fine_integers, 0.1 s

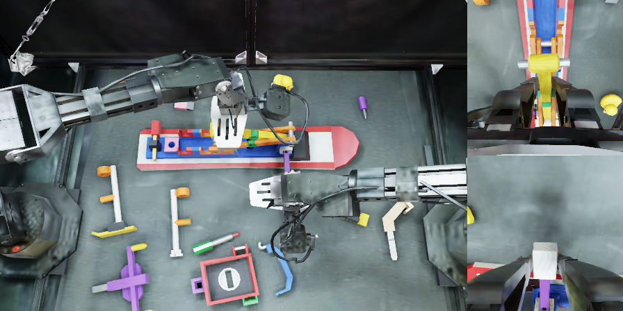R 92 -84 48, 23 -6 -97, -5 100 -7, 24. L 198 38 110, 0 -8 -100, 100 1 0, 16. Camera -127 -7 849, 35 5 -94, 3 -100 -4
9195,-8398,4763,-815,29066,-948,2359,19802,3795,11025,21670,21902,-931,1568

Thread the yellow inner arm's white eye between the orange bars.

10894,-8498,5117,-543,28904,-921,1792,19797,4094,10315,21753,21983,-782,1070
